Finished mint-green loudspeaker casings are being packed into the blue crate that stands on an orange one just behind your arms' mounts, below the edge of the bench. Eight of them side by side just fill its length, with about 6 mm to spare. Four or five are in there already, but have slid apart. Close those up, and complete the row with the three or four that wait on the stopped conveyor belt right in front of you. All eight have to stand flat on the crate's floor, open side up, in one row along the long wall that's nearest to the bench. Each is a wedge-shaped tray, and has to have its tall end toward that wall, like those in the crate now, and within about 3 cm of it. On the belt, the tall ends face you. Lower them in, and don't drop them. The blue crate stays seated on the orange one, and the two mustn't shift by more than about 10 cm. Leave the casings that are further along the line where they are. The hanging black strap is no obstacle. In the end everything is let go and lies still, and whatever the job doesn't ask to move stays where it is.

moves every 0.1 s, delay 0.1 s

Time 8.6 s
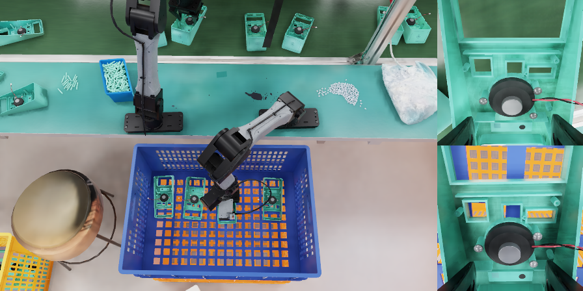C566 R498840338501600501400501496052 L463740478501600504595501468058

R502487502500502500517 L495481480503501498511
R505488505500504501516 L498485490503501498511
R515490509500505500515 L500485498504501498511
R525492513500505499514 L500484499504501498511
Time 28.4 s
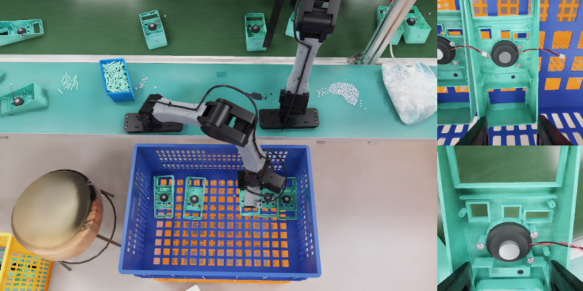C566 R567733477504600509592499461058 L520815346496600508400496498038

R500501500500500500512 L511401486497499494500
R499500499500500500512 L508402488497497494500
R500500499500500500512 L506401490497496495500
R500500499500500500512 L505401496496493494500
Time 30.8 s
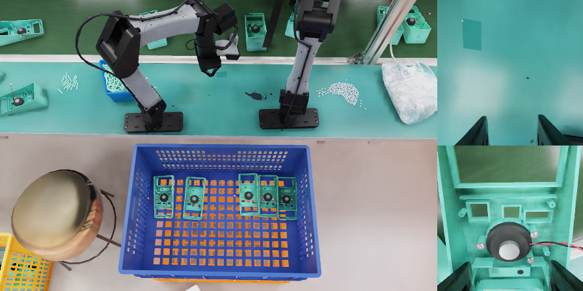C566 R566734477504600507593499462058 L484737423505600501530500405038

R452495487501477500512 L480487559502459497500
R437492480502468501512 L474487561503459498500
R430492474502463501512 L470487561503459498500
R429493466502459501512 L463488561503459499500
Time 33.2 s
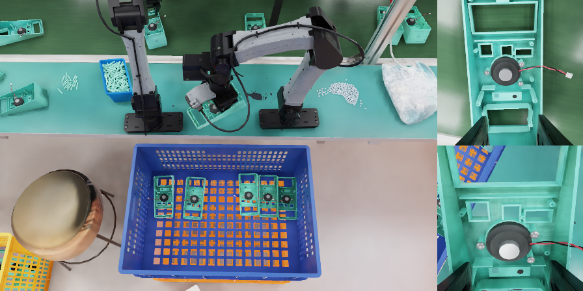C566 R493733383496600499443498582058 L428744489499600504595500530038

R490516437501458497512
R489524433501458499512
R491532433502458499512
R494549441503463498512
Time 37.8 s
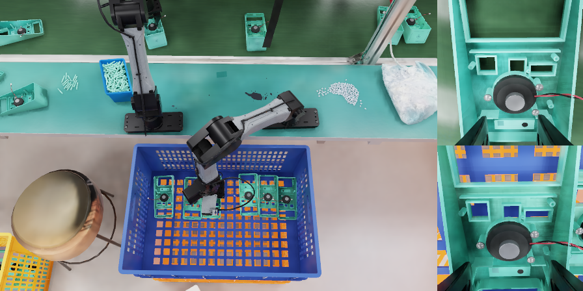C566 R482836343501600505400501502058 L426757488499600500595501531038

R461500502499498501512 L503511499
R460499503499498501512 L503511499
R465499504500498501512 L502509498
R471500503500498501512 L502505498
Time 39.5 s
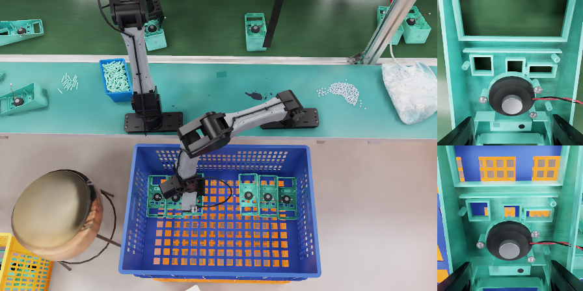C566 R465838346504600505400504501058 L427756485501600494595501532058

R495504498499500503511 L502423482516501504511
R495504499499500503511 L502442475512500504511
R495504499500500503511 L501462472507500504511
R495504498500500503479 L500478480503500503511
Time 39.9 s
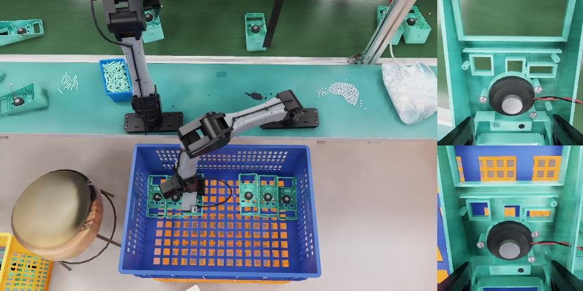C566 R465838346504600505400504501058 L428738479499600507595498532058

R495504498499500503479 L500484489502500503511
R497503499500500502487 L499484496503500503511
R504502502 L499484497503500503511
R504502502 L499484497503500503511
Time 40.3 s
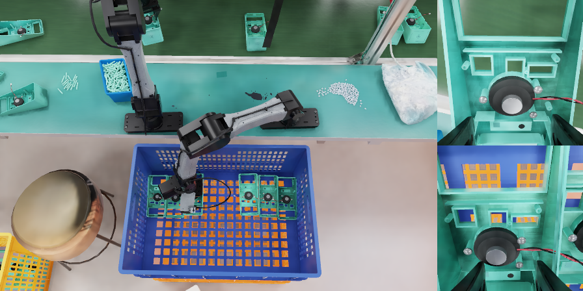C566 R463838345500600504400500500038 L428737476499600505595499532058

R504502502 L499484497503500503511
R504501501 L500485498504501502511
R503501500 L500489500503501502511
R503501500 L500495500501500501511
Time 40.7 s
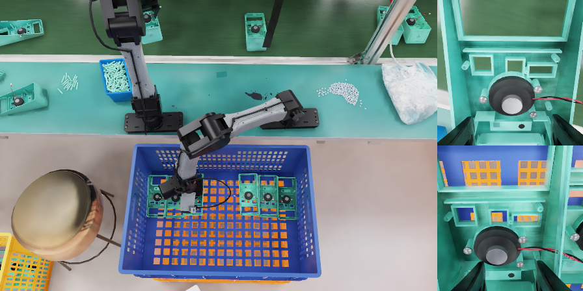C566 R463839345500600505400500500038 L428734476497600508595500532058

R503500500 L500500500500500500511
R503500500 L500501501500500500511
R503500500 L501501501500500500511
R502500500 L500501501500500500511
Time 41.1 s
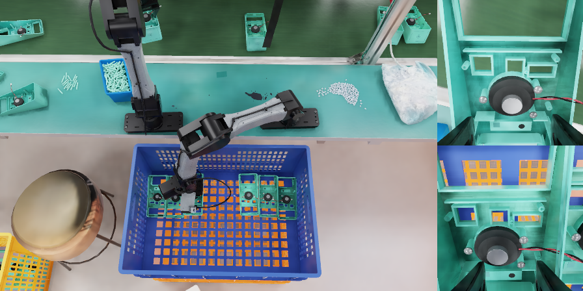C566 R463839345500600505400500500038 L428733475497600508595501532058

R503500500 L500501501500500500511
R502500500 L500501501500500500511
R502500500 L500501501500500500511
R502500500 L500501501500500500511
R502500500 L500501500500500500511
L500501501500500500511
L500501501500500500511
R502494500 L500501500500500500511
R502488500 L500501500500500500511
R500471499 L500501500500500500511
R493453494 L500501500500500500511
R485429489497500505500 L500501500500500500511
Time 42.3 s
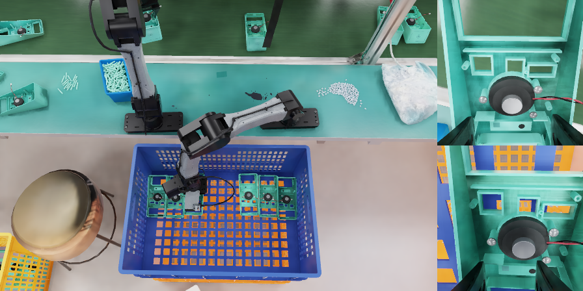C566 R469838348505600507400505500038 L428733475497600508595501532058

R479415485496500506500 L500501500500500500511
R481405485497501506500 L500501500500500500511
R484402484497501506500 L500501500500500500511
R488401484497502506500 L500501500500500500511
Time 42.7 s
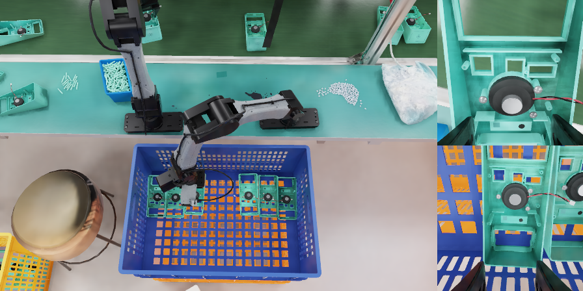C566 R467813347506600508400506501038 L428733475497600509595501532058

R491401484497502506500 L500501500500500500511
R495402486497503506500 L500500499499500500511
R496402489496505506500 L500500499499500500511
R497402496495509507500 L500500500500500500511
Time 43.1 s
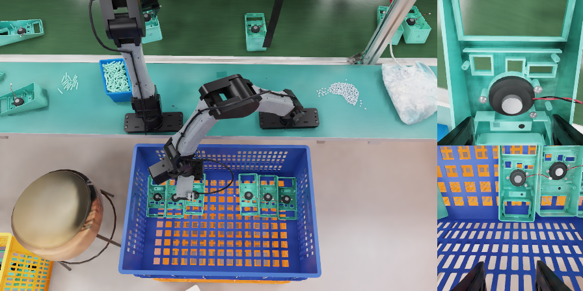C566 R469784346507599509400507503038 L428733475497600509595501532058

R496401502494512509500 L500500500500500500511
R503410520493519509500 L500500500499500500511
R508419536492525509500 L500500499499500500511
R518437556492533508500 L500500500500500500511
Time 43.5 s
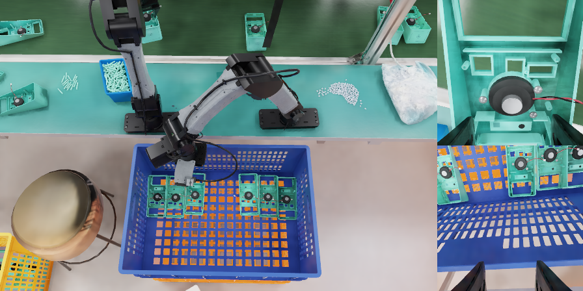C566 R472756351505600507401504515038 L428733475496600509595501532058

R529453565493536506500 L500500500500500500511
R534467565493539505500 L500500500500500500511
R534474563493541505500 L500500500500500500511
R531480557493542505500 L500500500500500500511
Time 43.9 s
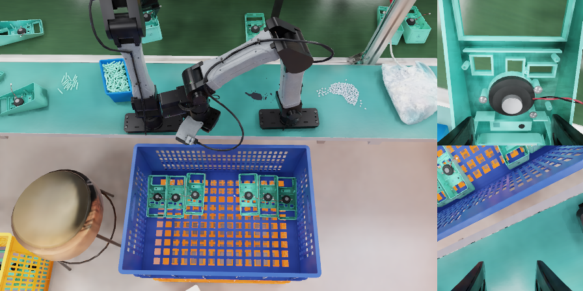C566 R482742374501600501414500552038 L428733475496600509595501532058

R529484552494543505500 L500500500500500500511
R523487547495542505500 L500500500500500500511
R520488544496542505500 L500500500500500500511
R516490543497542505500 L500500500500500500511
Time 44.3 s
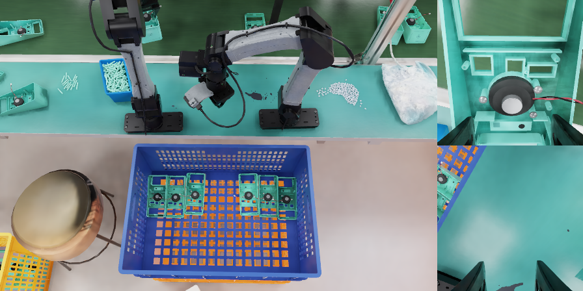C566 R491738393497600499447499585038 L428733475496600509595501532058

R514491543498543505500 L500500500500500500511
R512492544498543504500 L500500500500500500511
R511492544499543504500 L500500500500500500511
R509492546499543504500 L500500500500500500511
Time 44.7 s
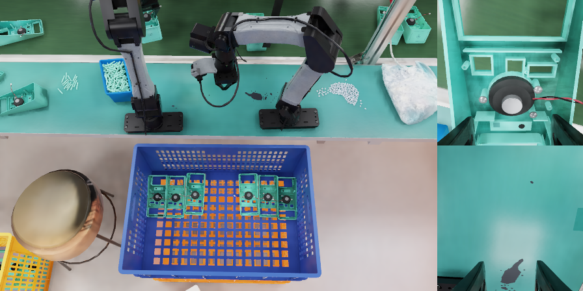C566 R497737409494600500491499600038 L428733475496600509595501532058

R508491549500543504500 L500500500500500500511
R507490554500544503500 L500500500500500500511
R507490558501544503500 L500500500500500500511
R510490561502544503500 L509500497500504500511
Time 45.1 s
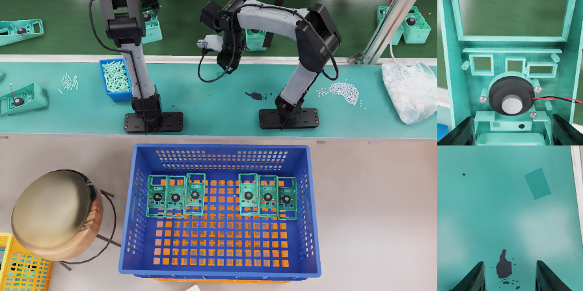C566 R502737425495600501537500593038 L428733475496600509595501532058

R513490563503543502500 L518499495500508500511
R517490567503543502500 L536498487500517499511
R522490571503544501500 L548495481500524499511
R530493574503544501500 L562490471502533499511
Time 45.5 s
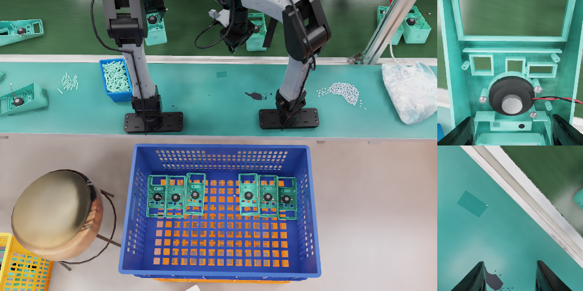C566 R508736445496600503575501566038 L435735473497600506598502522058

R535495575503544500500 L570488465503539499511
R537501570502540500500 L569489457503543498511
R536505566502536500500 L565491454502543498511
R528510554502527500500 L558493450501543498511
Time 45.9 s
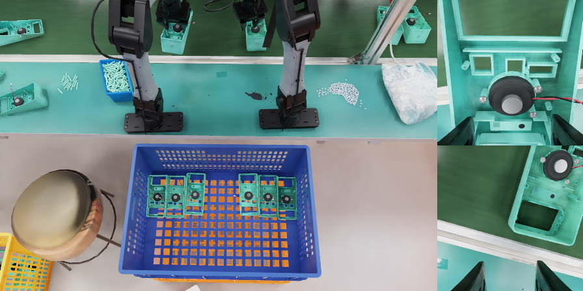C566 R519738469498600504596501527038 L458733460499600507598502481058

R521513545503520499500 L554493447501544497511
R511511531503512499500 L547494443500544497511
R505508526504508500500 L542494441499544498511
R502500519505505500500 L536496440499544498511
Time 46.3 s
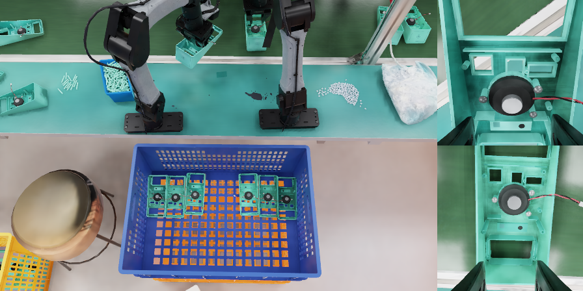C566 R526745479500600501600500507038 L476731443503600508579503438058

R501495515505503500500 L532497439499544498511
R501493512505502500500 L526498439498544498511
R501492512505502500500 L523498439498544498511
R501493512505502500500 L518500440498544499511
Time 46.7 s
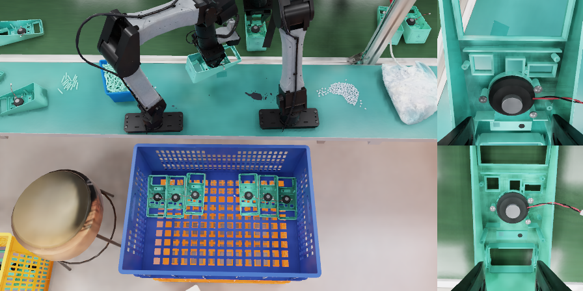C566 R526746481500600501600500505038 L487731424506600506541503409058

R501493512505502500500 L516500440498544499511
R502494509504501500500 L513501441497544500511
R502496505 L511502442497544500511
R502498503 L509503442497544501511
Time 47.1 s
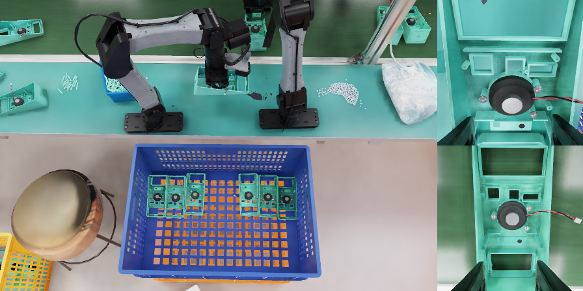C566 R526745483500600504600500504038 L493731404506600502495503400058

R500498502 L508504442498544501511
R500498501 L507506441498544502511
L506508441499544503511
L507513440500544505511
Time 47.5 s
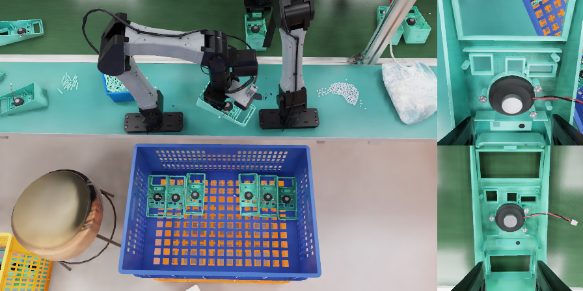C566 R526745484500600505600500504038 L496732385505600500449502414058

L509515439500544504511
L512520437501543502511
L515524435501543500511
L512540438502540500511
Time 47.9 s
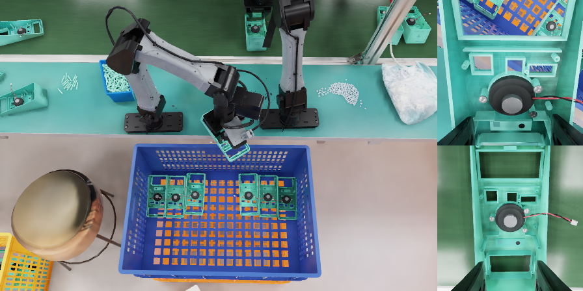C566 R526745484500600505600500504038 L496739364498600501415498447058

L510555443502537500511
L505570458503530501511
L497582474504525503511
L492589489504518504511
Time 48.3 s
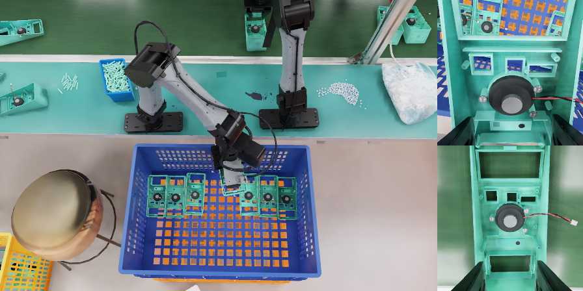C566 R527745484500600505600500504038 L501758344502600502402502482058

L492590496504514504511
L490590502503511504511
L490590506503509504511
L488584509503507505511
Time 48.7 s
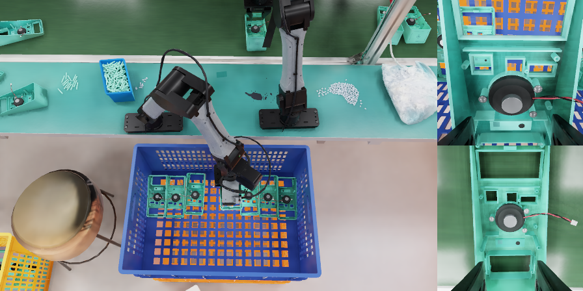C566 R527745484500600505600500504038 L502788340503600503400503495058

L488578510503505505511
L490564509502504504511
L495553506500503502511
L502536501499503500511
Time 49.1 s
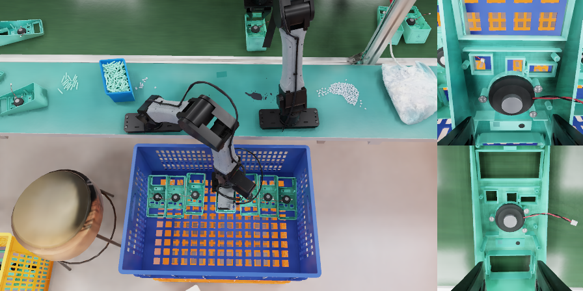C566 R527745484500600505600500504038 L497813343499600507400499499058

L504526498498502500511
L504514498499502500511
L504508498498502500511
L503505498498502500511
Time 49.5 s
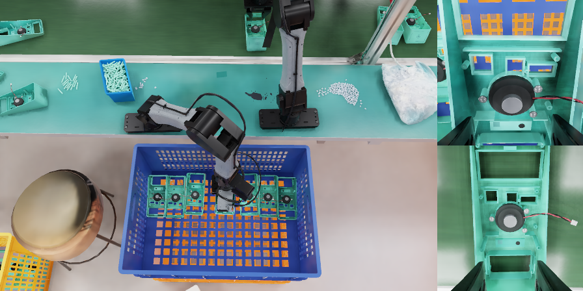C566 R527745484500600505600500504038 L497821344499600507400499500058

L503504498498501500511
L503504499499501500511
L503504499499501500511
L502504500499501500511
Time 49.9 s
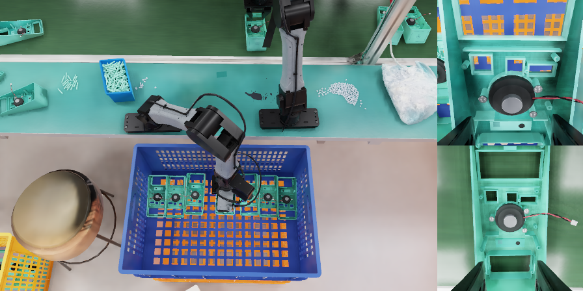C566 R527745484500600505600500504038 L498821343499600507400499500058

L501503501499501500511
L500501501500500500511
L500500500500500501511
L499500500500500501511
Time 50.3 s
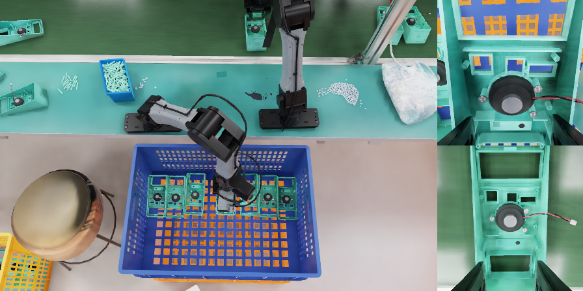C566 R527745484500600506600500504038 L498822343500600506400500501058

L499500500500500501511
L498500501500500501511
L498500501500500501511
R500507499498500500500 L492501501500499500511
R500512499497500500500 L486502502500498500511
R500526498495501500500 L475510504500497500511
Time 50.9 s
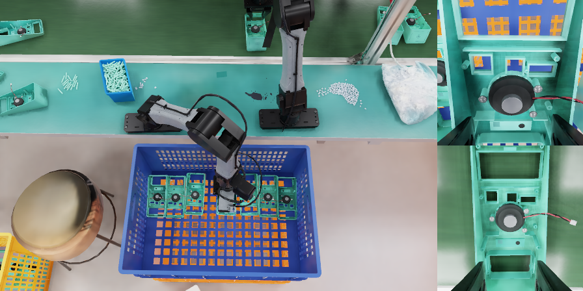C566 R527745484500600506600500504038 L499822343500600506400500501058

R501539497492501499500 L466518506500496501511
R501548493490501499500 L468527505501496502511
R501552490489500499500 L473532506501496503511
R501542489491500499500 L484527504501496502511
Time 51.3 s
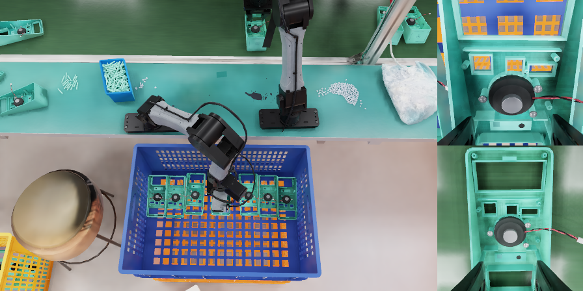C566 R527751486500600506600500503038 L492829345501600505400501500058

R501532490493500499500 L492521500500497501511
R501525491493500499500 L503510494498498499511
R501522491493500499500 L509504492498499498511
R501521491493500499500 L516500494498499499511
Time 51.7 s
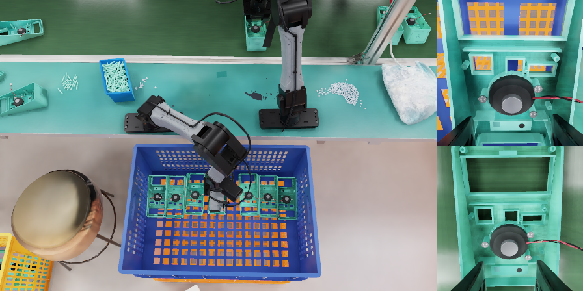C566 R527755485500600505600499503038 L489835346499600507400499498058

R500520491493500499500 L520500496499499499511
R500520491493500500500 L526500499499500500511
R500520491493500500500 L529500501500500500511
R500516492495500500500 L527500500500501500511
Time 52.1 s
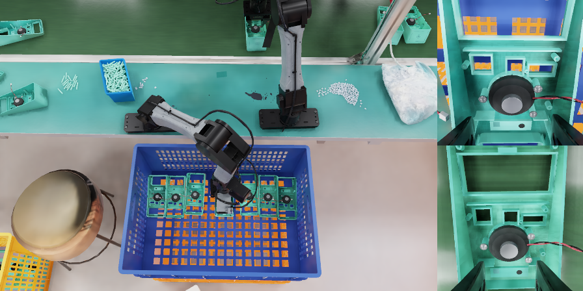C566 R527757485501600503600499503038 L497835345501600505400501496058

R500509494497500500500 L523500499499502500511
R499503498499500500532 L516500500500502500511
R499501500500500500532 L512501500500502500511
R500501500500500500516 L510499499500501499511
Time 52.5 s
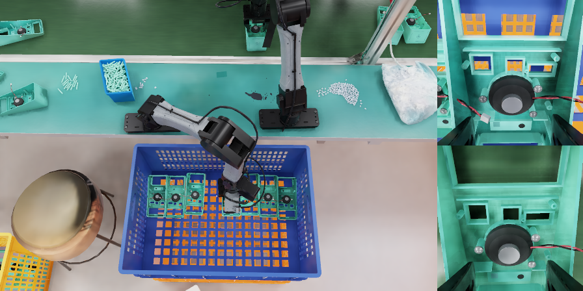C566 R527760483501600499600499503054 L503836345499600506400499497058

R500501500500500500515 L510499498499500498511
R500500500500500500515 L510498497499500498511
R500498500500500500515 L510498497499500498511
R500495500500500500515 L510498497500500497511
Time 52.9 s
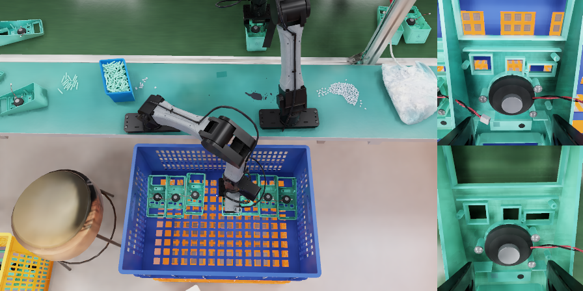C566 R527760483501600499600499503054 L503836345497600506400497497058

R500491500500500500515 L510498497500500497511
R500482500501500500515 L504498497500500497511
R500473501502500500515 L499498497499500497511
R501458498504500500514 L489498497499500498511
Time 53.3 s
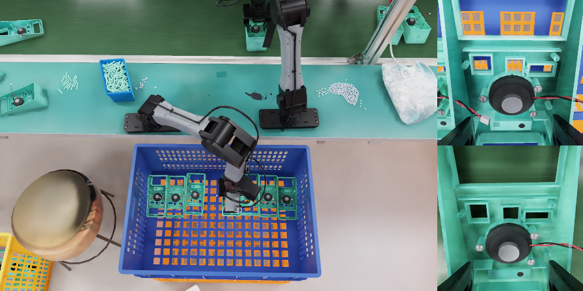C566 R527759483501600498600499503057 L503836345497600506400497497058

R501443496507500500512 L479498497499500498511
R501430498513500502512 L468497499500500499511
R500425499517500502511 L456496501502500501511
R501437494515500502511 L453494502502499502511
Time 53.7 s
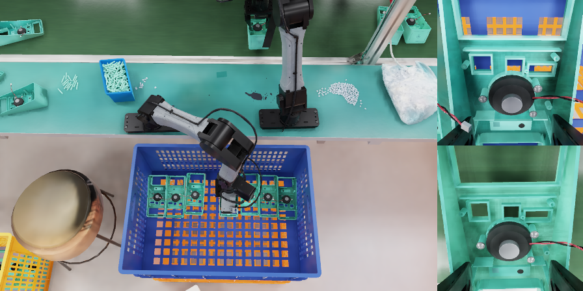C566 R528748478501600498600499503058 L499837345501600504400501498058

R503454490511500501511 L457493501501498501511
R503472491507500500511 L464492501501497501511
R502483493504500499511 L468492501501496501511
R502487495503500499511 L472492501500497502511
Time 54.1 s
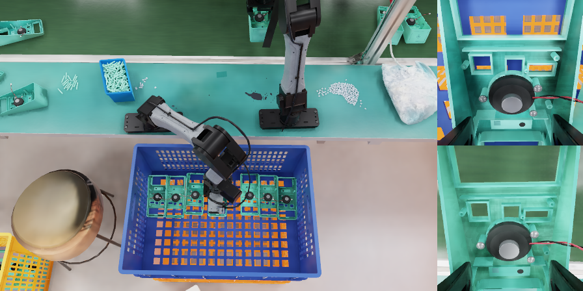C566 R529737476499600506600501503058 L489837345502600505400502500059

R501487497504500499511 L474492502500497502510
R501487497504500499511 L483493500499497502510
R501486497504500499511 L488493499499497501510
R501486499504500499511 L490493499499498501510
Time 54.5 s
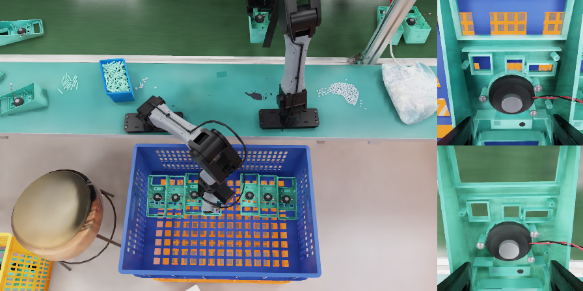C566 R529737476499600506600501503058 L484837346502600506400502499059

R501491499503500499511 L490493500499498502510
R500497500501500499511 L490493500499499502510
R500500500500500499511 L490493500499499502510
R499500500500500499511 L493496499499499502510
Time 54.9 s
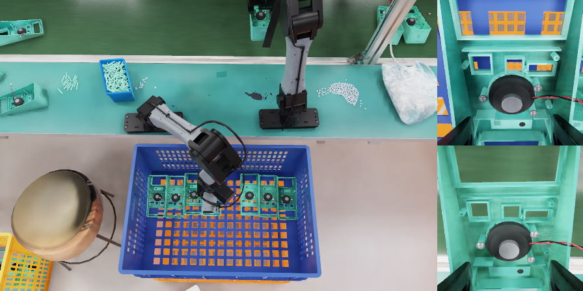C566 R529734475500600509600500503058 L483837346502600506400502498059

R499500500500500500511 L494501499500499502510
R499500501500500500511 L495505500500499502510
R500500501500500500511 L496508500500499502510
R500500501500500500511 L495507501500499502510
R500500501500500500511 L493507503500499503510
R500500501500500500511 L493507503500499503478
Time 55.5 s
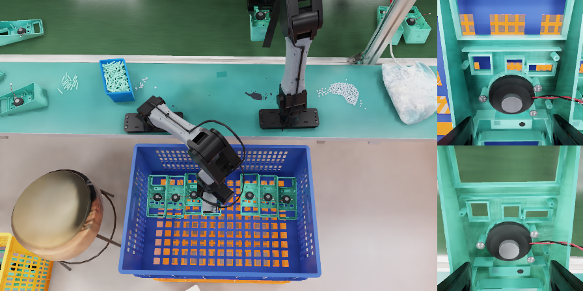C566 R529734475500600509600500503058 L483836345503600505400503498059

R500500501500500500511 L493507503500499503478
R500500501500500500511 L493507503501499503486
R500500501500500500511 L494507505
R500500501500500500511 L496507504
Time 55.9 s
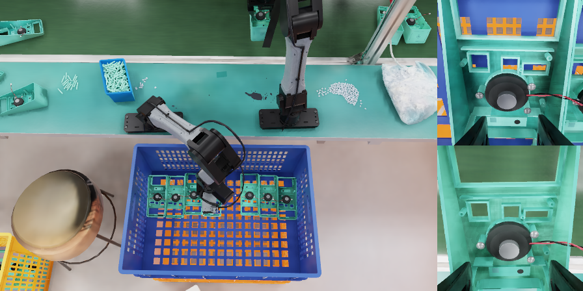C566 R529734475500600509600500503058 L483837345501600504400501497038

R500500500500500500511 L500500500500500500500
R500500500500500500511 L500500500500500500500
R500500500500500500511
R500500500500500500511
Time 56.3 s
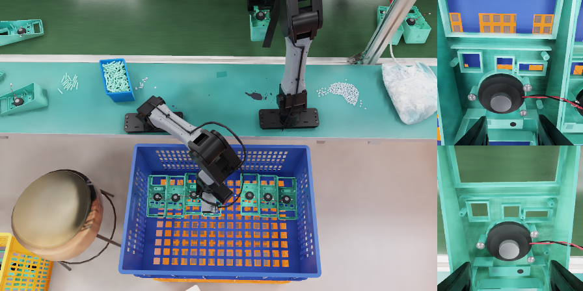C566 R529734475500600509600500503058 L482838345500600505400500497038

R500500500500500500511 L500493501
R500500500500500500511 L501487501
R500500500500500500511 L503471499
R500500500500500500511 L507454496
R500500500500500500511 L511435492498500497500
R500500500500500500511 L513425489497500496500
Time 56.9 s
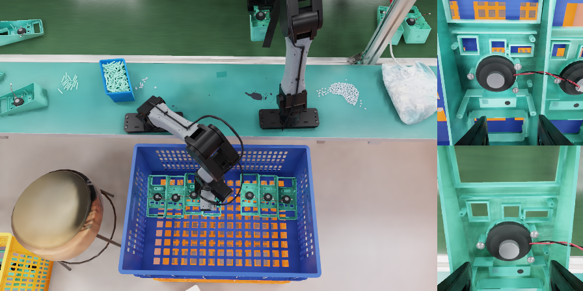C566 R529734475500600509600500503058 L480830347498600507400498497038

R500500500500500500511 L513415489497500496500
R500500500500500500511 L512410489497499496500
R500500500500500500511 L511408488496499496500
R500500500500500500511 L509408488496498495500
